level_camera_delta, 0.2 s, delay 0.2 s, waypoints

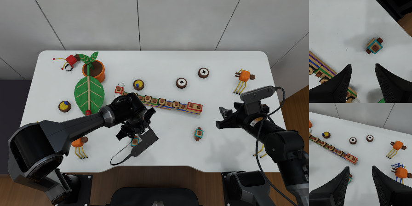R 253 607 230, -20 73 66, 95 -1 30, 45. L -59 747 199, -1 100 4, -78 1 -63, 46. Camera 854, 1 93 38, 100 -1 0

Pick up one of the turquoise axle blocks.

R507494496505506503501 L489502473522532512501
